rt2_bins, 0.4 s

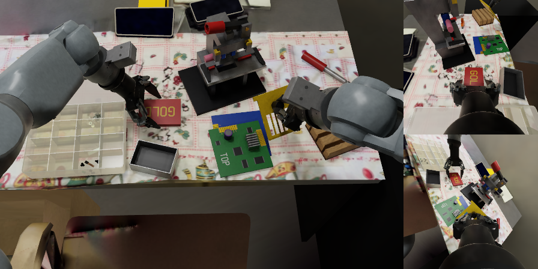R 568 -186 136, 57 20 -80, 76 -49 42, 20. L 646 84 9, -3 -50 -87, -100 5 0, 90. Camera 111 13 876, 47 -3 -88, -7 -100 0

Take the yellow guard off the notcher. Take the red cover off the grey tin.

0 106 113 102 115 168 129 255 128 128 128 128 128 128 26
